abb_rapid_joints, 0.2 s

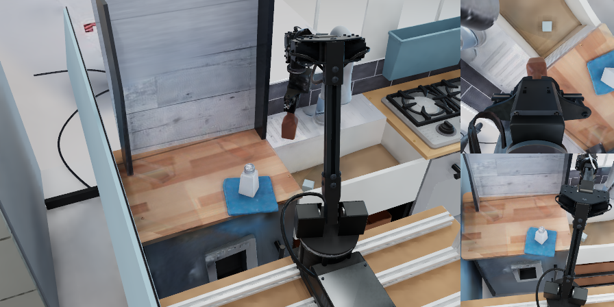R joints -16 25 3 1 66 113, 360 -98 258, 1 1 -100, -77 64 0, 15. Camera -426 306 896, 71 -23 -67, -32 -95 0
MoveAbsJ [-15.7,25.0,2.6,1.0,65.8,113.2], vmax, fine, tool0;
g_MoveTo 15.2;

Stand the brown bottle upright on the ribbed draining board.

MoveAbsJ [-17.0,31.5,-6.3,0.5,69.5,112.4], vmax, fine, tool0;
g_MoveTo 0.0;
